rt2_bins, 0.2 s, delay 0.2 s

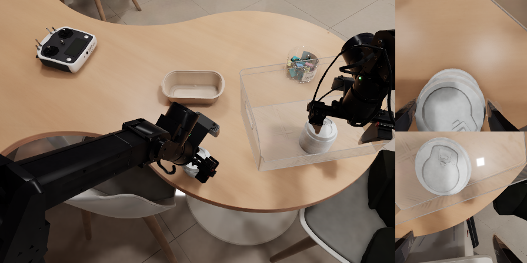R 361 -282 145, 1 0 -100, -28 -96 0, 87. L 367 39 40, 33 -30 -90, -67 -74 0, 79. Camera 2 2 699, 56 4 -83, 1 -100 -5

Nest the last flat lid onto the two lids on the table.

0 128 128 128 128 128 128 0 127 128 127 128 128 128 58
